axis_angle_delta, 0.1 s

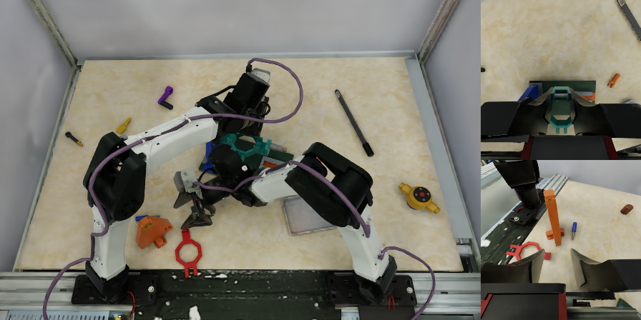R 173 154 58, -37 89 -26, 92 38 0, 58. L 407 -28 121, 65 -24 -72, -34 -94 1, 32. Camera -167 -35 953, 49 4 -87, 1 -100 -4

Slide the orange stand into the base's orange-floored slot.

right position: -0.2 0.1 -0.2; rotation: -0.05 0.21 0.98 0.7; gripper: 5.6
left position: 0.0 0.0 0.0; gripper: 0.0
